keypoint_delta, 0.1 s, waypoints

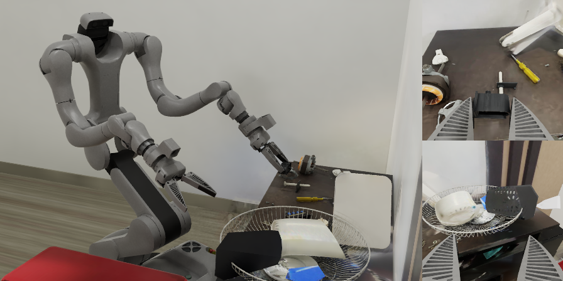R -36 668 1292, 67 43 -60, -67 -1 -75, 119. L 289 741 1738, 64 71 -30, -43 1 -90, 66. Base. Camera 820, 0 34 94, 100 0 0

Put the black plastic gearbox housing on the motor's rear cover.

R500501500500499500500499500 L508504524507500510495501495 B500500500
